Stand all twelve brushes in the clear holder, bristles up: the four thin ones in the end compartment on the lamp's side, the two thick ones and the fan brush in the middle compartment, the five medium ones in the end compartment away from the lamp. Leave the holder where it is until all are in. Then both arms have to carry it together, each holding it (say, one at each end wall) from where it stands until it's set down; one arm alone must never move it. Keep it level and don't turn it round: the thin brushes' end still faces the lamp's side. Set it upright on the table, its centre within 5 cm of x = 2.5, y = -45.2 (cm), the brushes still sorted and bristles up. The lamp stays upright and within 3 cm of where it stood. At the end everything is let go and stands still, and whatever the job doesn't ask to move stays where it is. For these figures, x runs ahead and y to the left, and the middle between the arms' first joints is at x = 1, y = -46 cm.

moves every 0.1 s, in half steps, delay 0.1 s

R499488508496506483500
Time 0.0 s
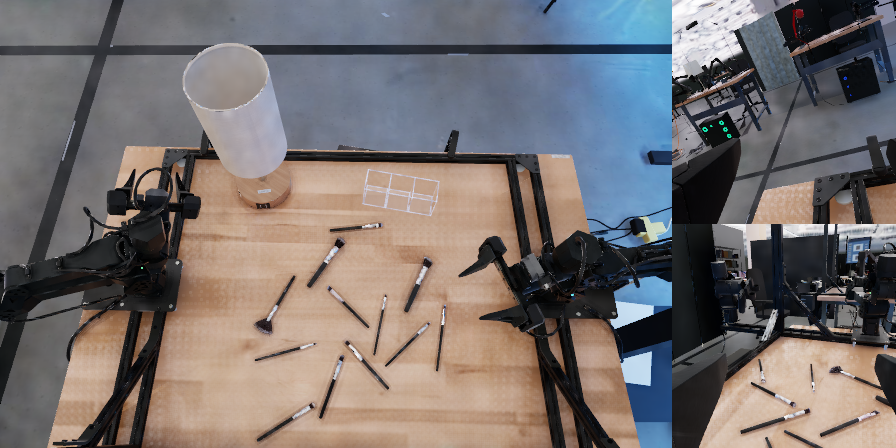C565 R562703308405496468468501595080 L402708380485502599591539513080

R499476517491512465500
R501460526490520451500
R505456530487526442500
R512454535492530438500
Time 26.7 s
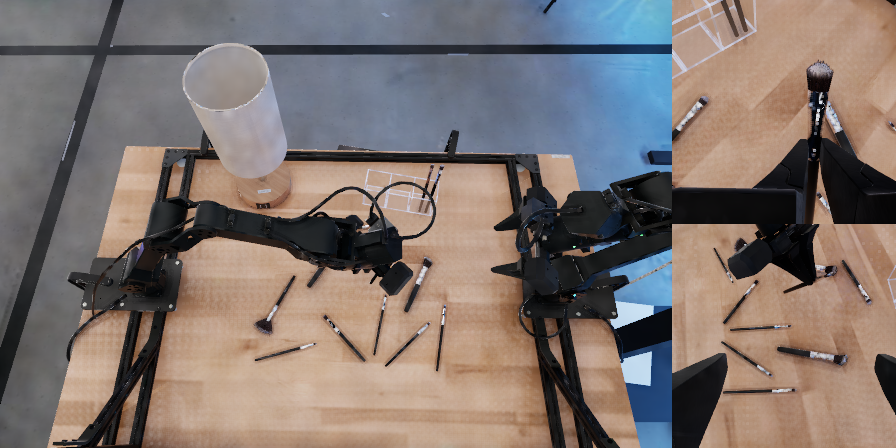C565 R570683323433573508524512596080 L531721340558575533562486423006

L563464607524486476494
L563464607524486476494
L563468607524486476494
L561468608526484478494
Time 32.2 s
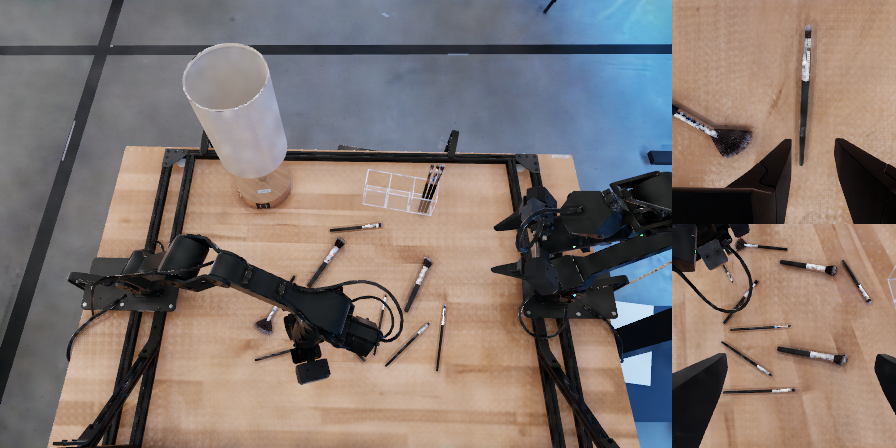C565 R570683323433573508524512596080 L477744293467594491526500403023

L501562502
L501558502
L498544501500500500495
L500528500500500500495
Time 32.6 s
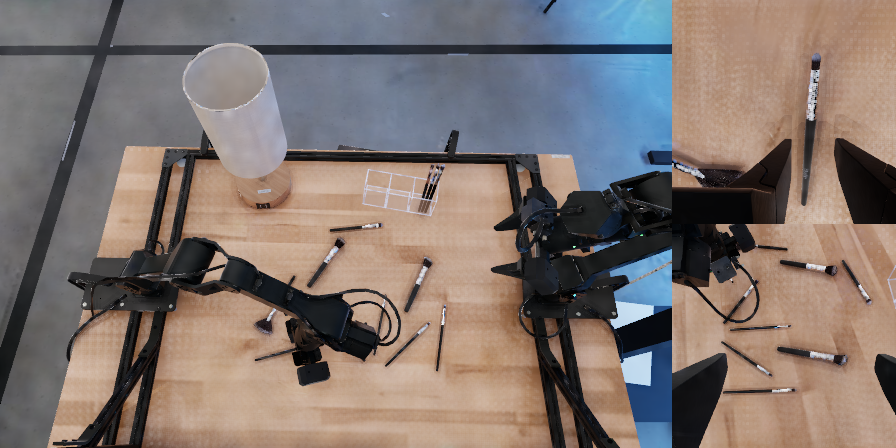C565 R570683323433573508524512596080 L477755294467594491526500403022

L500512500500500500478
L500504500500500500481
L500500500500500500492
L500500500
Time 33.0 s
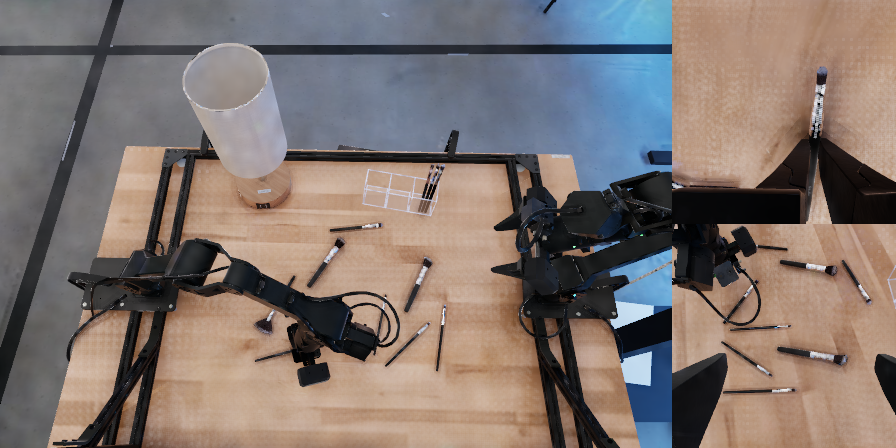C565 R570683323433573508524512596080 L477757293468594491526500403005

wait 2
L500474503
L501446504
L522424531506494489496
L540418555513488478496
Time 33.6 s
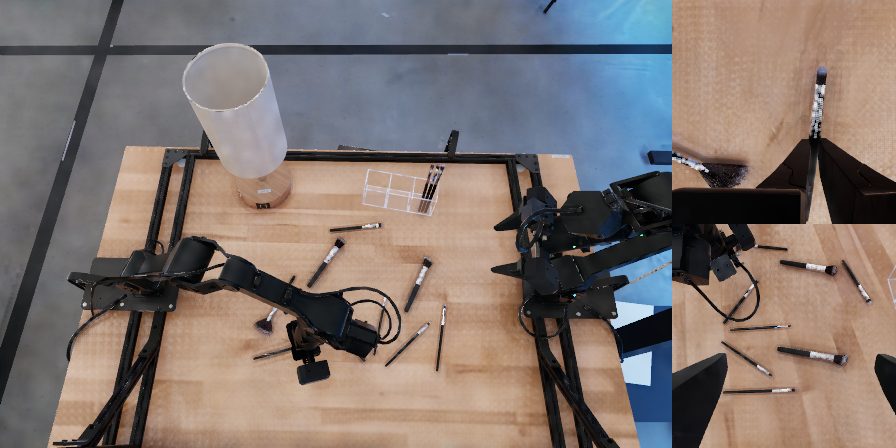C565 R570683323433573508524512596080 L478751295468594492526500403005

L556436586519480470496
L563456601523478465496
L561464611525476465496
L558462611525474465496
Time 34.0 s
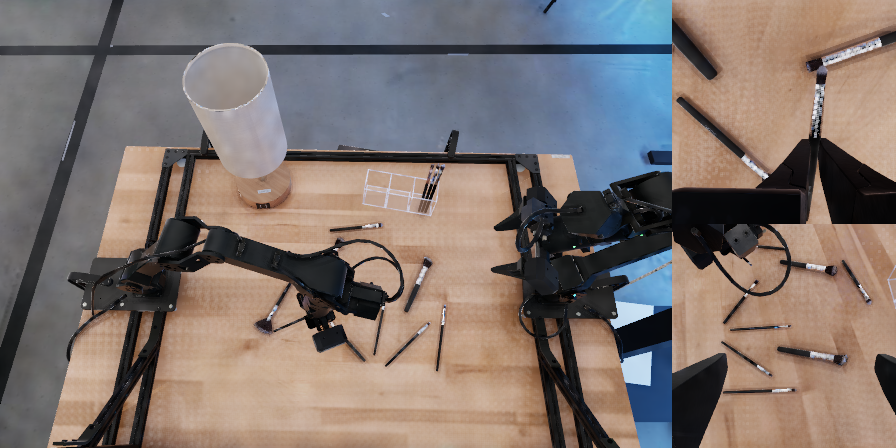C565 R570683323433573508524512596080 L489739312489599502539506408005

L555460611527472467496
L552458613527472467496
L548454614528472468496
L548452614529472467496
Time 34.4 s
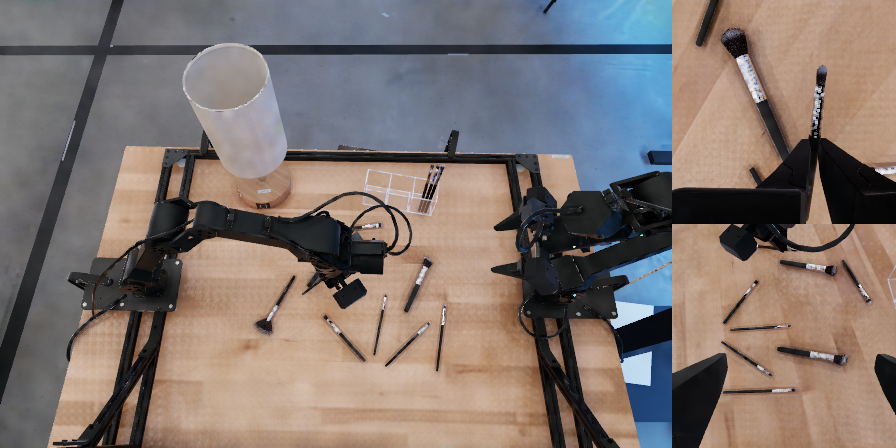C565 R570683323433573508524512596080 L500731334510597520557511419005

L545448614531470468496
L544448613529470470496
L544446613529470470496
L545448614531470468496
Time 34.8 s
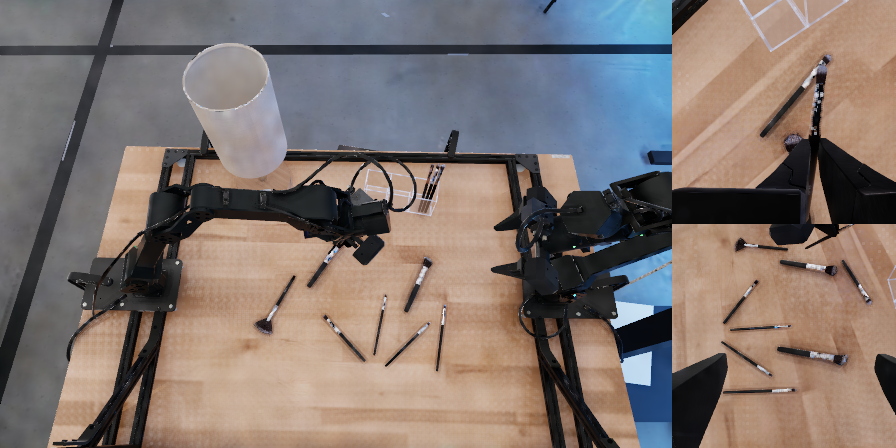C565 R570683323433573508524512596080 L509722357524587543574512434005

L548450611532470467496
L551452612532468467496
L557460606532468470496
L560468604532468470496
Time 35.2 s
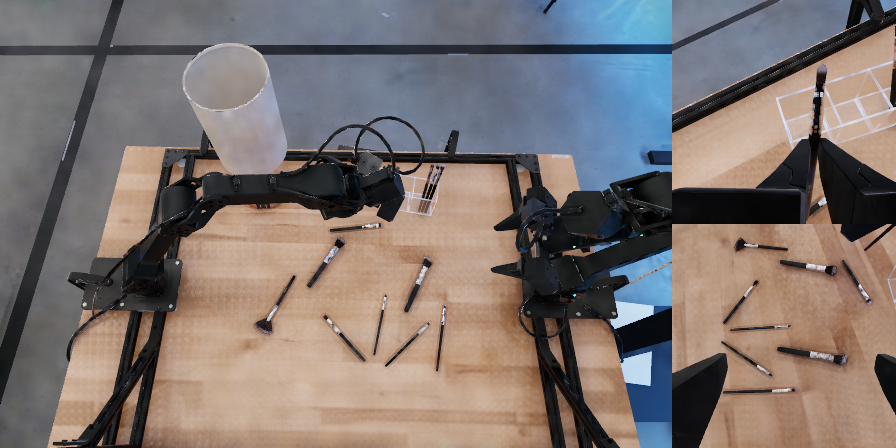C565 R570683323433573508524512596080 L520713380530568567588507454005

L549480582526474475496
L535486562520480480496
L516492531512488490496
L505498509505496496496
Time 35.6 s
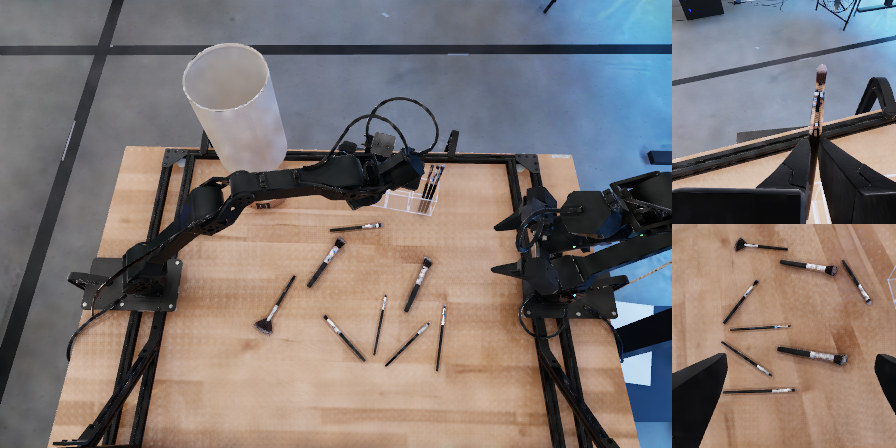C565 R570683323433573508524512596080 L529709395527551582595499469005

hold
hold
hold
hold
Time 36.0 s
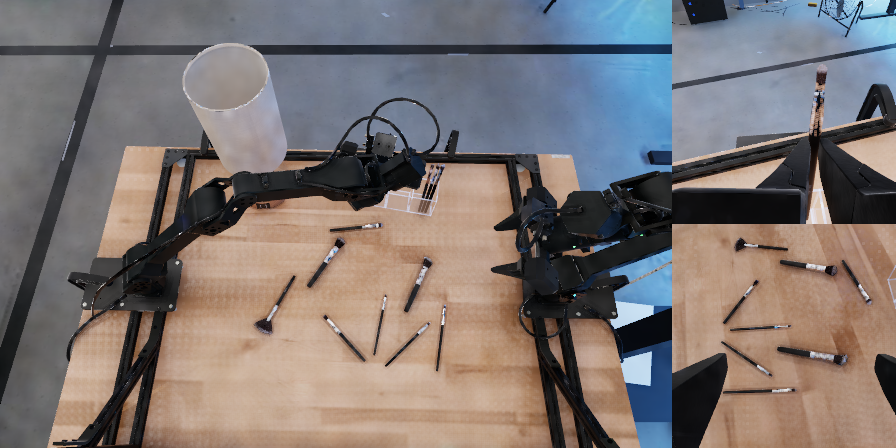C565 R570683323433573508524512596080 L529709395526550582595499470005

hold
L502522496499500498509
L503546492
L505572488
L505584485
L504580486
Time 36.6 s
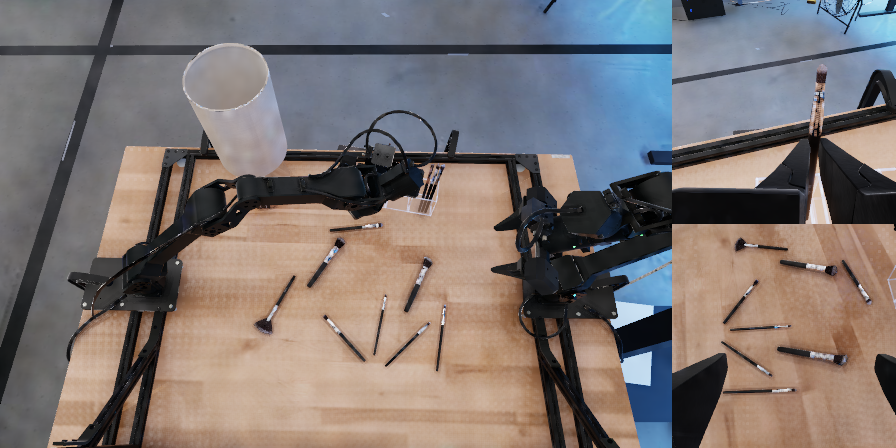C565 R570683323433573508524512596080 L530719393527551582595498470005

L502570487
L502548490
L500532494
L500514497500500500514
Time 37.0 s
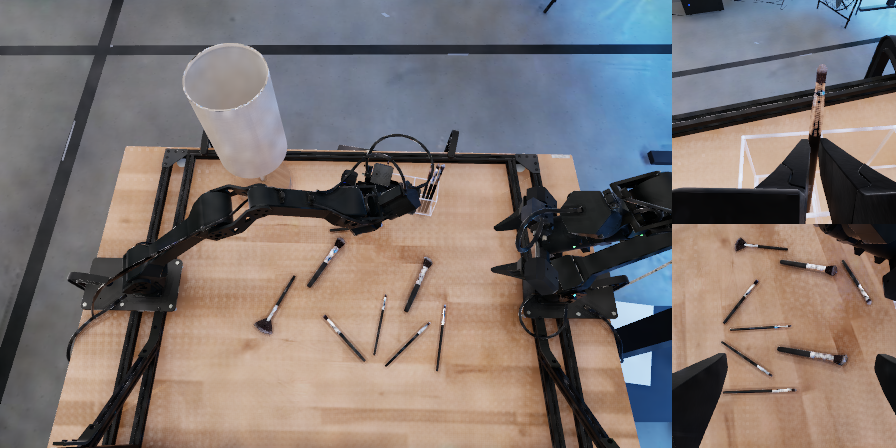C565 R570683323433573508524512596080 L530731391527551582595498470005

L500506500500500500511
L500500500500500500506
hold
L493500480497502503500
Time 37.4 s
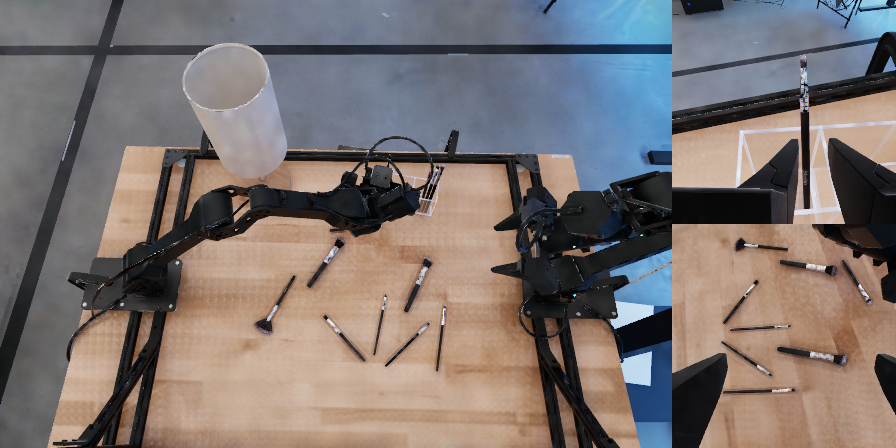C565 R570683323433573508524512596080 L530732391527550582595498470016

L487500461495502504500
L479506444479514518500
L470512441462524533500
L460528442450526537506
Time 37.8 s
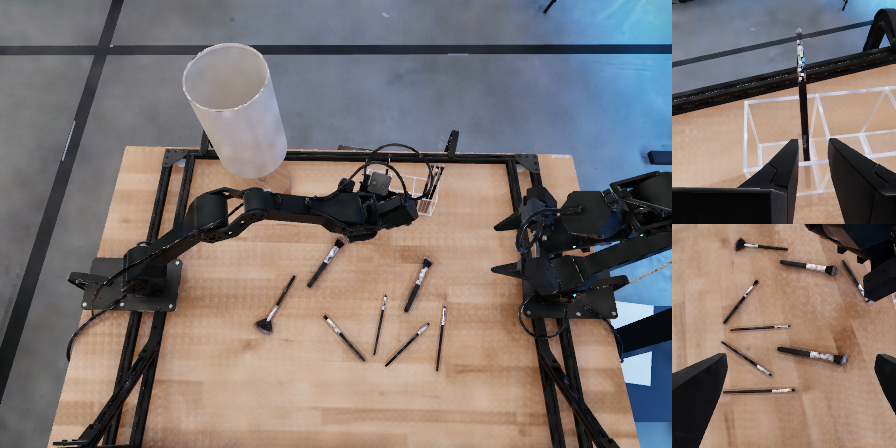C565 R570683323433573508524512596080 L527733383527560575594502465016

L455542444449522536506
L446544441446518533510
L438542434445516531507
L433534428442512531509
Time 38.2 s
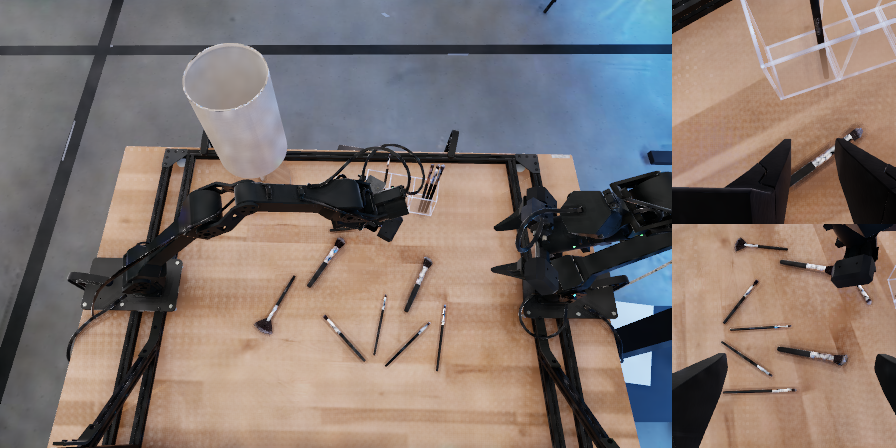C565 R570683323433573508524512596080 L517740371517588544586509450025

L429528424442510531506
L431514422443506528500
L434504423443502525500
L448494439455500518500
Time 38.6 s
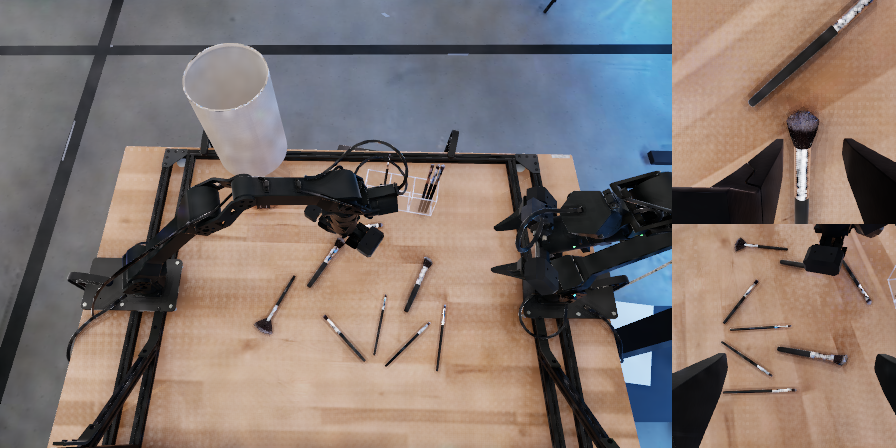C565 R570683323433573508524512596080 L503745355498600505582504443032

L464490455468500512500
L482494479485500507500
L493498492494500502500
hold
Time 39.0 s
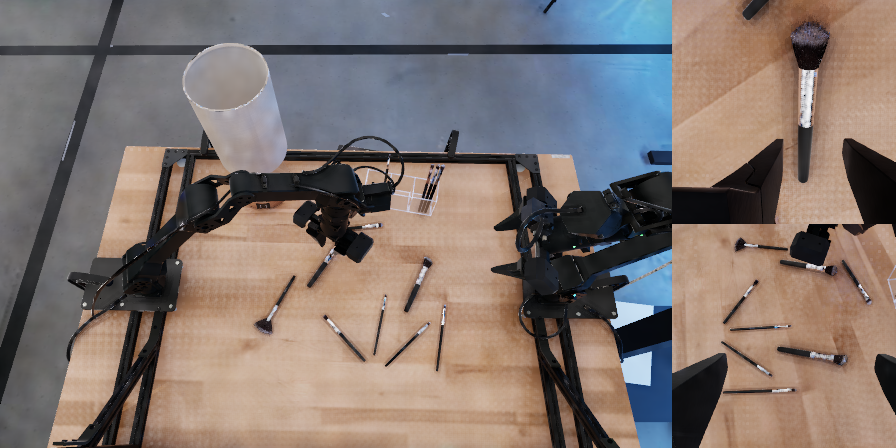C565 R570683323433573508524512596080 L496743348491598485582500443032

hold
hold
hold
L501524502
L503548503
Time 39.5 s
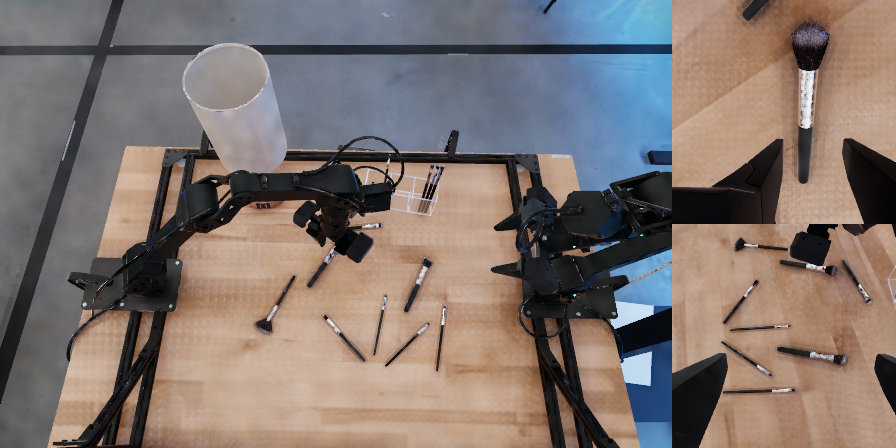C565 R570683323433573508524512596080 L496744348491599486582499443032

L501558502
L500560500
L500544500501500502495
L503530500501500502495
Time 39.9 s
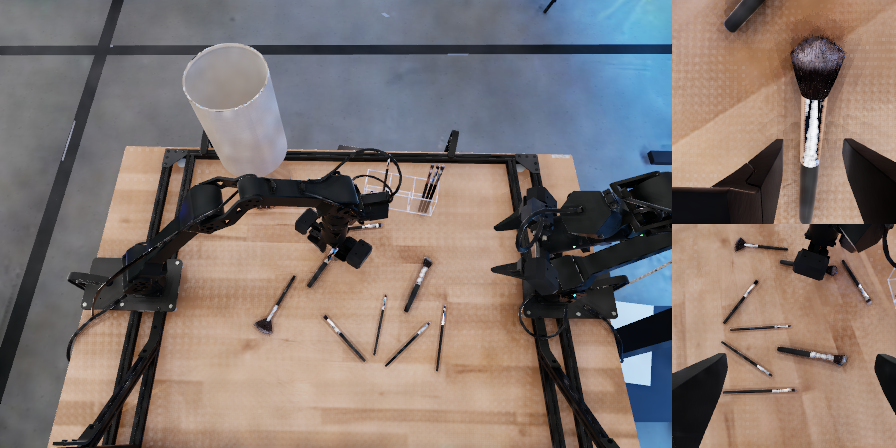C565 R570683323433573508524512596080 L497754348491599486582499443031

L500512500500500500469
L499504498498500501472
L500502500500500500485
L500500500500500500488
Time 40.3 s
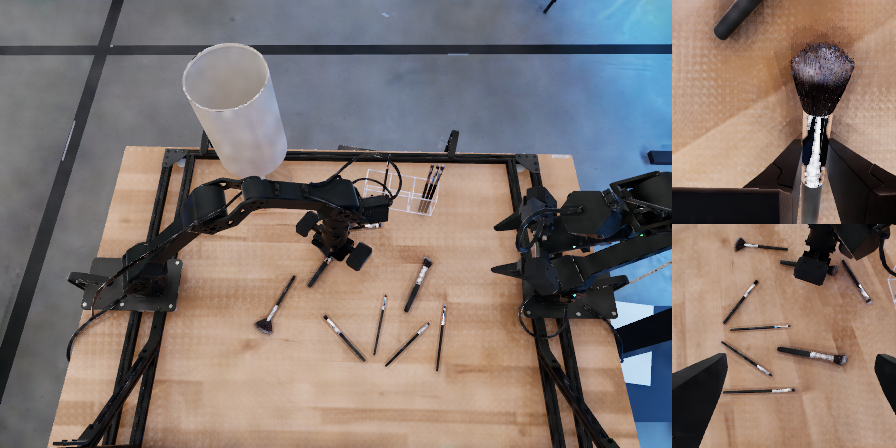C565 R570683323433573508524512596080 L497757348491599486582500443012

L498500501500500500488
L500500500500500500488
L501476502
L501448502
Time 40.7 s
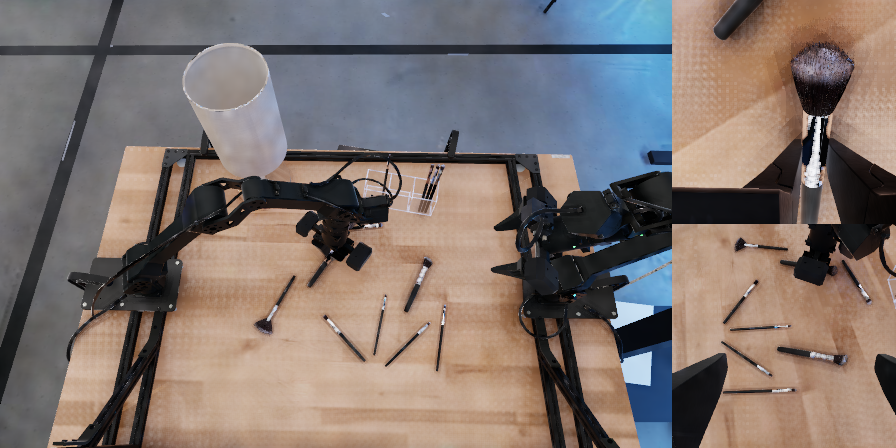C565 R570683323433573508524512596080 L497756348490599486582500443012

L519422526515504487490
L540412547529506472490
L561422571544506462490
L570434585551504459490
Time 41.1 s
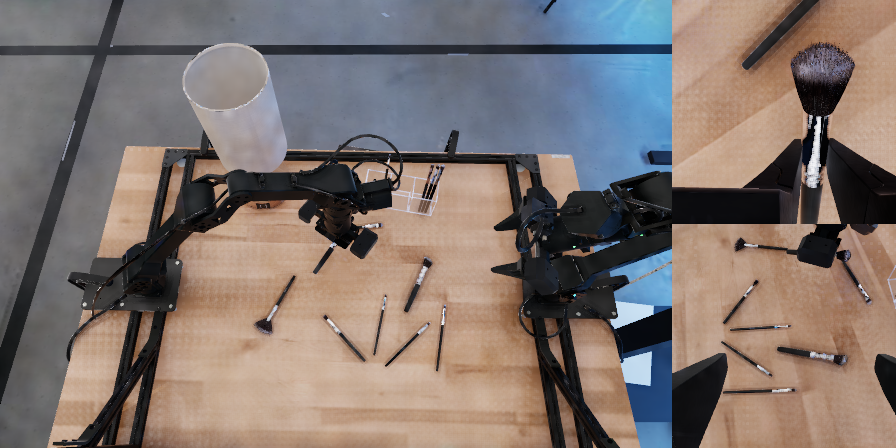C565 R570683323433573508524512596080 L502742354502600499581498441012

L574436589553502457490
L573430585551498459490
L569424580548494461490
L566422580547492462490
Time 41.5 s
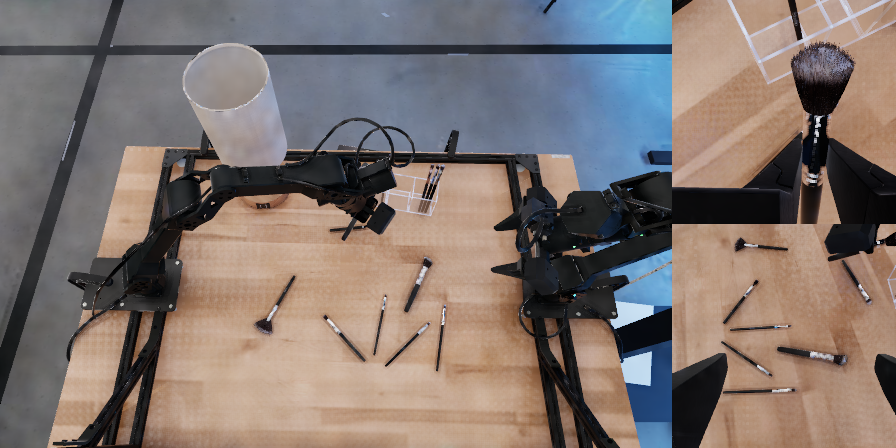C565 R570683323433573508524512596080 L517729371531589533579496439012

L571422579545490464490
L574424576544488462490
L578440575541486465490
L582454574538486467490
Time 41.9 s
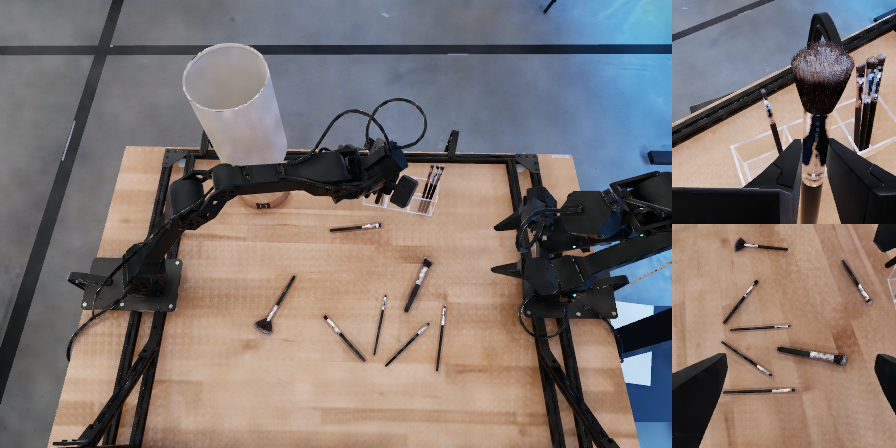C565 R570683323433573508524512596080 L533714387548564560581493442012

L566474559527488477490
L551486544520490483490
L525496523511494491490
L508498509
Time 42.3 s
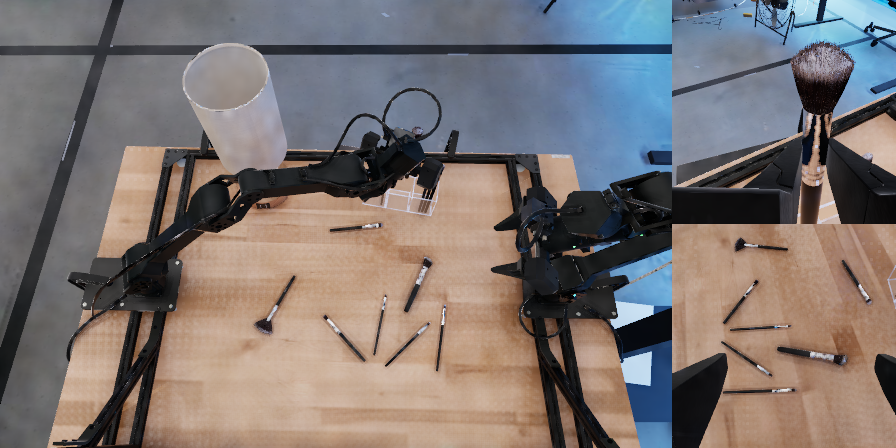C565 R570683323433573508524512596080 L545710397552545573584490447012

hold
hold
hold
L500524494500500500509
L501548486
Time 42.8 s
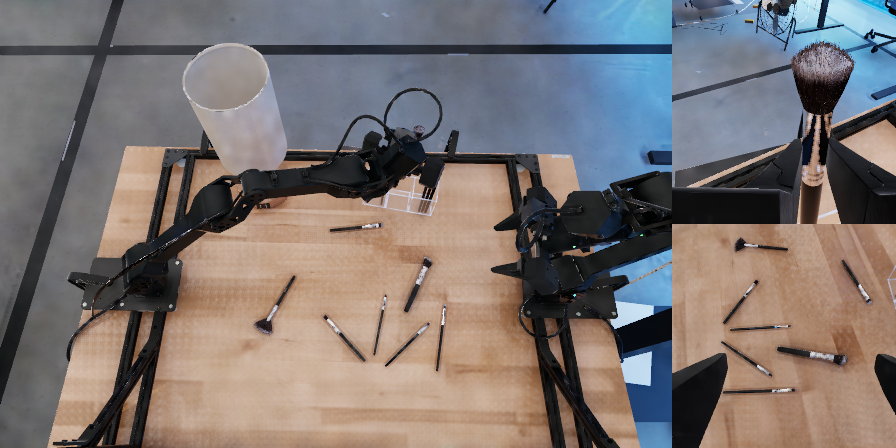C565 R570683323433573508524512596080 L546710398552543574584490447012

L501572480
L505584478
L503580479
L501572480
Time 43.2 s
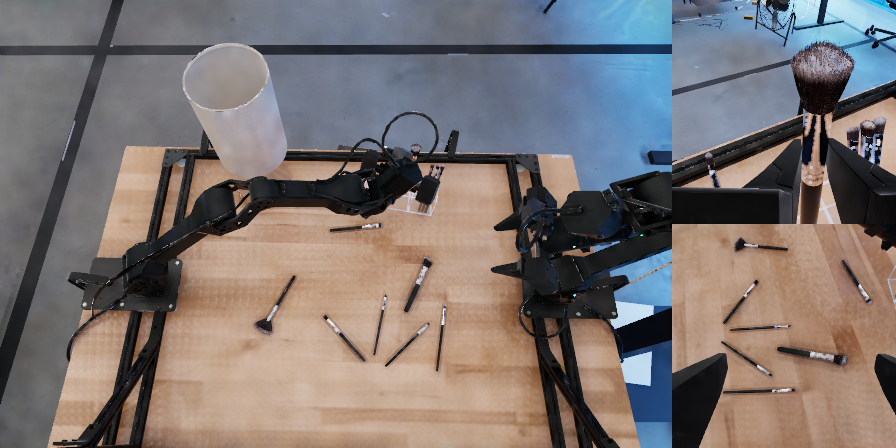C565 R570683323433573508524512596080 L546724394552543574584491447013

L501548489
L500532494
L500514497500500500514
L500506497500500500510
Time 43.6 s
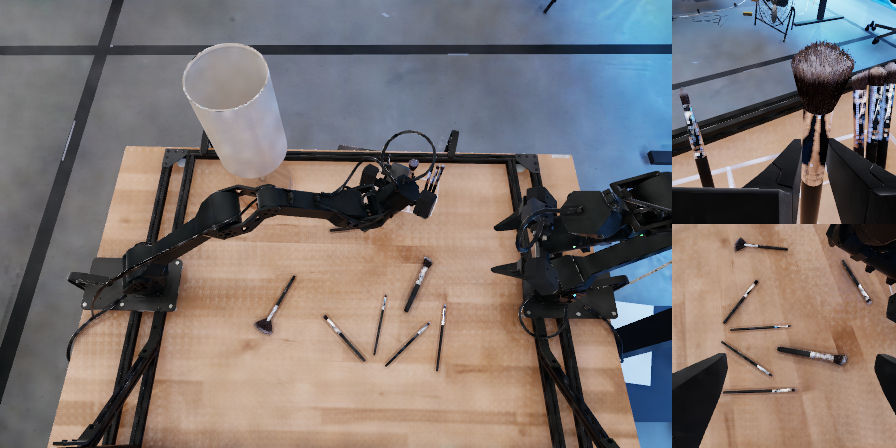C565 R570683323433573508524512596080 L546733392552543574584491447015

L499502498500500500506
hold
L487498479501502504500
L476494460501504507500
